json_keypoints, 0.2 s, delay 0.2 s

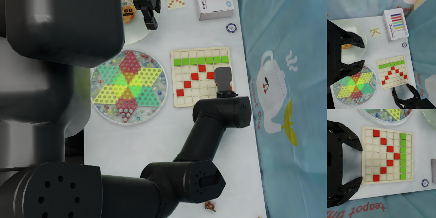R 376 36 -13, 0 27 -96, 100 0 0, 95. L 190 310 141, 20 -4 -98, -19 -98 0, 49. Camera 178 -210 1092, 1 22 -98, 100 -7 0
{"right": {"points": [376.0, 3.5, 102.9, 318.7, 36.6, -12.4, 433.3, 36.1, -12.6]}, "left": {"points": [166.0, 314.6, 258.4, 183.4, 276.2, 140.8, 196.8, 344.2, 141.0]}}

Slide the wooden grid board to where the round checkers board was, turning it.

{"right": {"points": [377.2, 6.6, 102.8, 320.2, 40.1, -12.3, 433.8, 40.3, -12.4]}, "left": {"points": [166.1, 314.6, 258.4, 183.3, 275.9, 140.9, 196.8, 344.4, 141.0]}}
